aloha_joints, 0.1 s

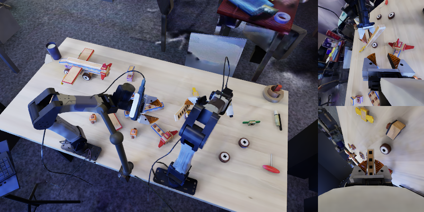R joints -17 103 71 -56 -50 26, 350 -204 107, 24 72 -66, -57 -45 -69, 31. L joints -41 78 39 8 23 56, 255 -69 144, 34 -80 -49, -81 2 -59, 56. Camera -246 -248 1037, 51 17 -85, 32 -95 0
[-0.709, 1.364, 0.675, 0.134, 0.395, 0.979, 0.58, -0.291, 1.801, 1.245, -0.980, -0.871, 0.455, 0.32]

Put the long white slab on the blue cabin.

[-0.668, 1.456, 0.563, 0.648, 0.519, 0.869, 0.60, -0.255, 1.759, 1.192, -1.100, -1.036, 0.575, 0.00]
